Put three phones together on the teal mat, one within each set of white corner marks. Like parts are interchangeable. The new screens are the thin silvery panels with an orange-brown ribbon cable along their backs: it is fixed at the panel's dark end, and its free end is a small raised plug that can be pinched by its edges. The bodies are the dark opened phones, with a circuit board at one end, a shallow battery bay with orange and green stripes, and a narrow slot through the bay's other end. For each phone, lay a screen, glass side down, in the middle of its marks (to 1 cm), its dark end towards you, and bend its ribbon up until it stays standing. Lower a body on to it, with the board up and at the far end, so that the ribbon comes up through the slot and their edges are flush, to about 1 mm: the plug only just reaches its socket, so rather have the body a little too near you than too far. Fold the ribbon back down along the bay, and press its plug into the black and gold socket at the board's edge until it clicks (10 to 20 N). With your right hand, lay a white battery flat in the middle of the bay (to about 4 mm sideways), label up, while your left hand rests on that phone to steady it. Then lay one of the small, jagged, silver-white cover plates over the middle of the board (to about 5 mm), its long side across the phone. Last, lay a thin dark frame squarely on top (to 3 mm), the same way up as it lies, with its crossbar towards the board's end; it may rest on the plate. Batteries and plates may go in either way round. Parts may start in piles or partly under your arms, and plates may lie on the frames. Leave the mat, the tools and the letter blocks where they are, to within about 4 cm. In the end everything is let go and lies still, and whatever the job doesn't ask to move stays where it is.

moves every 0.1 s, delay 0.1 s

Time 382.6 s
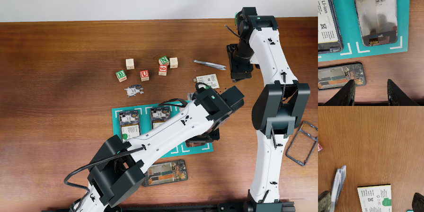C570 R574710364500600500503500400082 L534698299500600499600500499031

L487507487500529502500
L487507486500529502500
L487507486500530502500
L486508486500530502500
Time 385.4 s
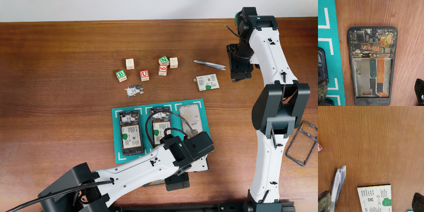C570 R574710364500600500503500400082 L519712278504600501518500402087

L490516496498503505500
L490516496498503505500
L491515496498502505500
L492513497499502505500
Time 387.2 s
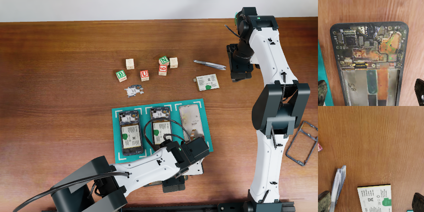C570 R574710364500600500503500400082 L516724277501600500516500401087

L499508500
L499507500
L499508499
L500506500
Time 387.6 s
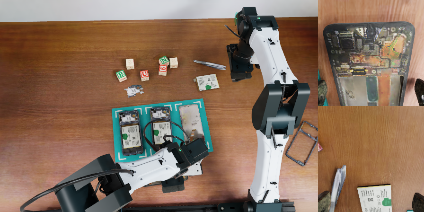C570 R574710364500600500503500400082 L516727277500600501516500401087

L499503499
L499502499
L499502499
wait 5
L499502499500498501475
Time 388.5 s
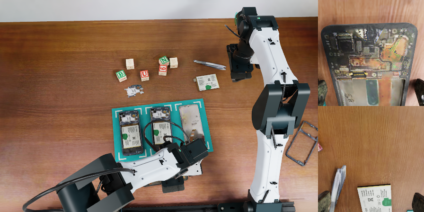C570 R574710364500600500503500400082 L516728277500600501516501401088

L499502499500498501475
L499502500500498501488
L499502500500498501494
L499502500500498501494
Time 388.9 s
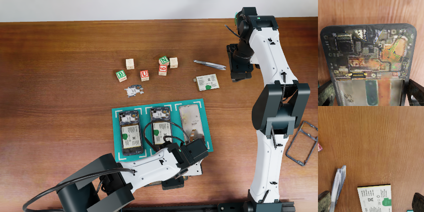C570 R574710364500600500503500400082 L516728277501600500516500401070

L499502500500498501494
L510483506503498495504
L521464513506498490500
L516447509505498492500
L510432506503498495500
L507427503502499496500
L507428502502499496500
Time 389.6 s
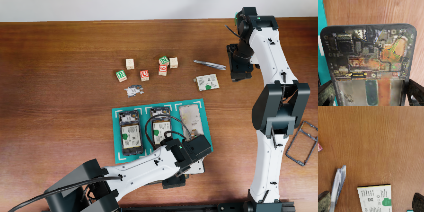C570 R574710364500600500503500400082 L516716277499600500516501401070

L507443508502491496500
L508457513501483497500
L508470515501477497500
L508477515501473496500
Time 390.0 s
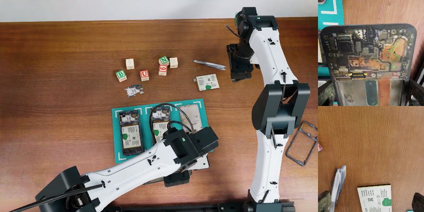C570 R574710364500600500503500400082 L516701278498600500523500403070

L507484514501471496500
L507486513501470495500
L508488513501470495500
L508489514501470495500
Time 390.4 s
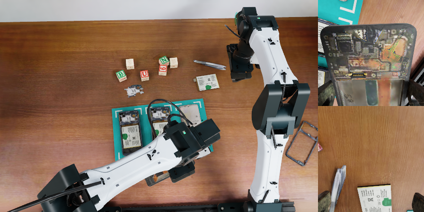C570 R574710364500600500503500400082 L517698281499600500546501411070

L508489514500470495500
L509490515500469495500
L510489516501469495500
L510490515501469495500
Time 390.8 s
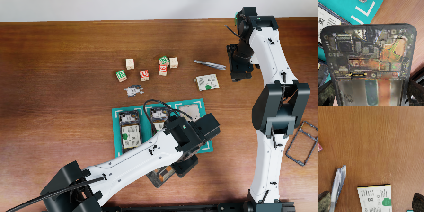C570 R574710364500600500503500400082 L518698284500600501568501427070

L510490516501469494500
L510490517501469494500
L511490518501469494500
L511490518501469494500
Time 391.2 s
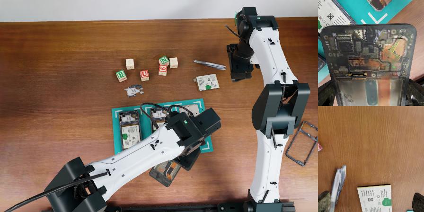C570 R574710364500600500503500400082 L520698288500600501586500448070

L511490519501469494500
L511490520501469494500
L512490522501469494500
L513490524501469494500
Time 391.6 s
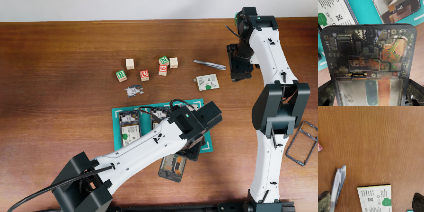C570 R574710364500600500503500400082 L522698292501600502597499474070

L514490528501469494500
L515489532501469495500
L517489538501475495500
L518489542501481496500
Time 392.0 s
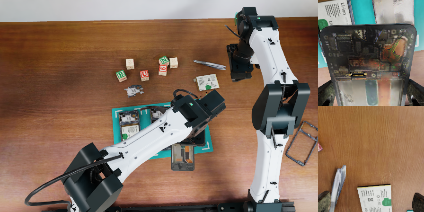C570 R574710364500600500503500400082 L526698300503600504600497501070

L516490542501486497500
L516490541501491497500
L514490537501494497500
L512490533501496497500
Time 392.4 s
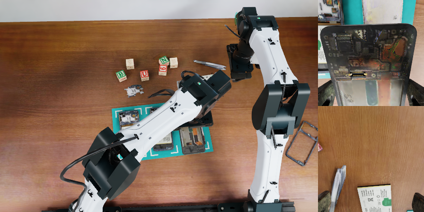C570 R574710364500600500503500400082 L531698313503600504599496514070

L510490528501498497500
L509490523501499497500
L506490516
L504494511
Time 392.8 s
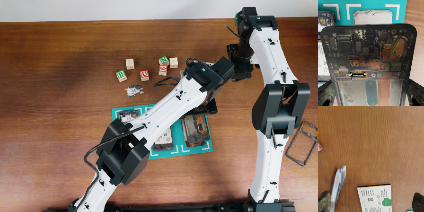C570 R574710364500600500503500400082 L535698321503600505599496516070

L502497508
L501500508500500499500
L501501508
L502502509
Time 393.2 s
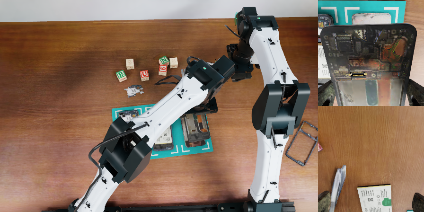C570 R574710364500600500503500400082 L535700322503600504599497516070

L502500509
L502497509
L501495508
L501494507
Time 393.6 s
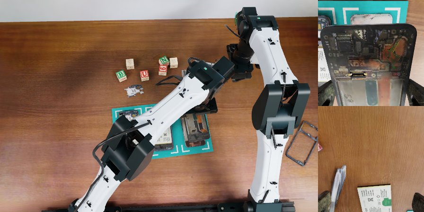C570 R574710364500600500503500400082 L535702322502600504599498516070

L500495507
L500495507
L500494507
L501495505
L502495503
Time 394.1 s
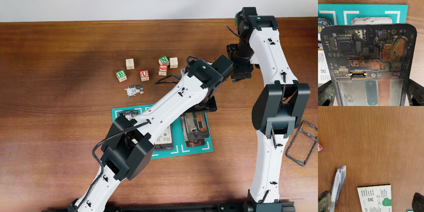C570 R574710364500600500503500400082 L535702323503600504599497516070

L502497501
L502498500
hold
hold
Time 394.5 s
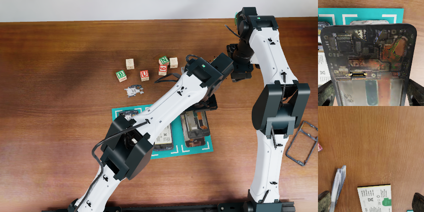C570 R574710364500600500503500400082 L535701324504600505599495516070

hold
L501502500499500501500
L501505500
L502507498
L502507496
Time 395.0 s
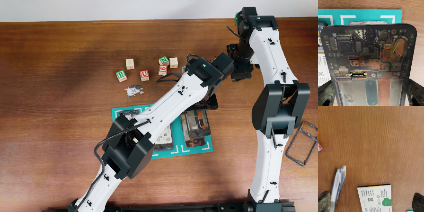C570 R574710364500600500503500400082 L536701325504600505599495516070

L502506496
L501506497
L500506497
L500505497
L500504497
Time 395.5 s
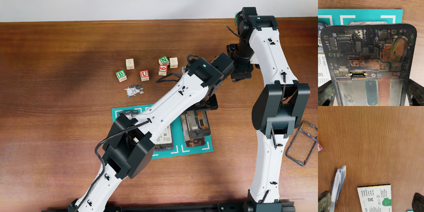C570 R574710364500600500503500400082 L536702325504600505599495516070

L500505497
L499505497
L499504496
L499503496
L500501498
L500501498
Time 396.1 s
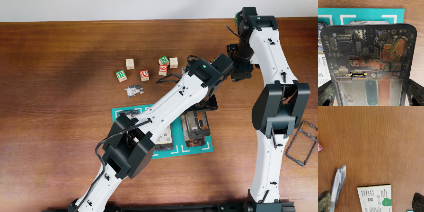C570 R574710364500600500503500400082 L536703325503600505599496516070

hold
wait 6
L500507500499501501500
L499514499497501503500
L499519498497501503500
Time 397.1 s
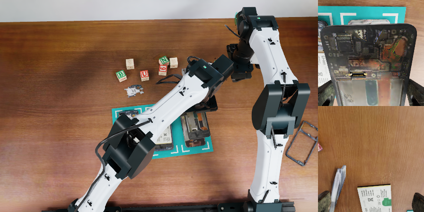C570 R574710364500600500503500400082 L536704324503600504599497517070

L498521497497501503500
L500519498
L501518499
L502521498
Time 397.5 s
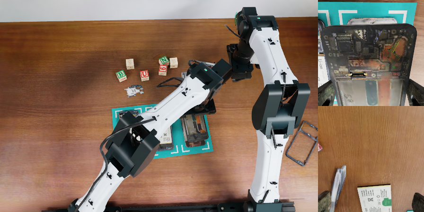C570 R574710364500600500503500400082 L536710324500600502599499517070

L501522497
L500520498
L500513498
L500511499
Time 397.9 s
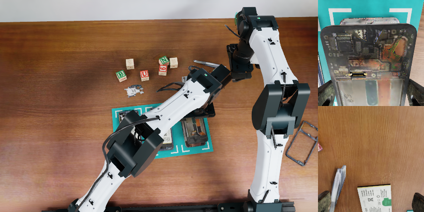C570 R574710364500600500503500400082 L536716323500600501599500516070

L500510500500501501500
L500511500
L500512499
L500512499
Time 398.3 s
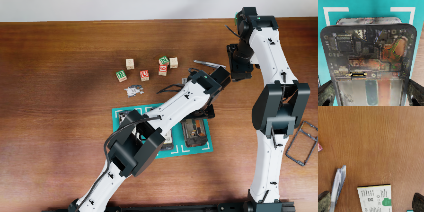C570 R574710364500600500503500400082 L536718323500600501599499516070

L500512499
L499509500
L498506500
L499504500
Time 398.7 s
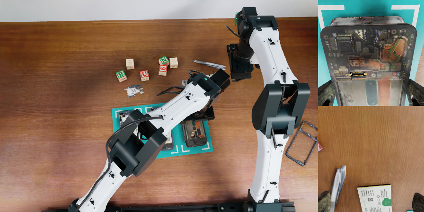C570 R574710364500600500503500400082 L537721322500600501599500515070

L499503501
L499502501
L499502501
L499502501
L499502501
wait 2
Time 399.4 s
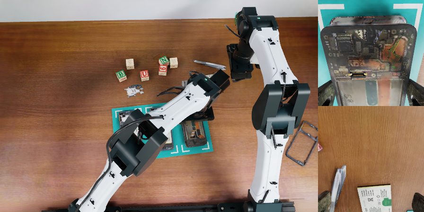C570 R574710364500600500503500400081 L537722322500600500599500515070

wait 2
L498503502
L498506503
L497508503
L496509502
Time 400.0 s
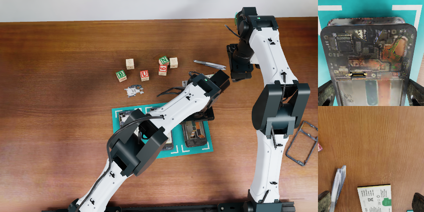C570 R574710364500600500503500400081 L537722322500600501599500515070

L496509502
L496508503
L497506503
L496503503
